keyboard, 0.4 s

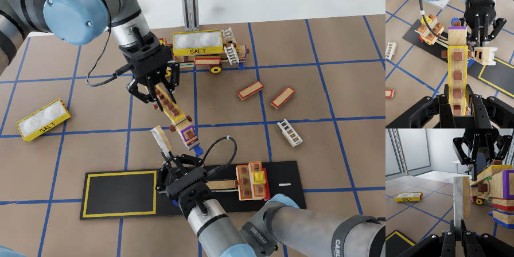R -99 606 188, -50 33 80, 85 0 53, 11. L -99 550 310, 26 88 -39, -84 1 -54, 32. Camera 807, -5 92 40, 100 6 0

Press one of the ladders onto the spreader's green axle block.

R> x10 L> x31
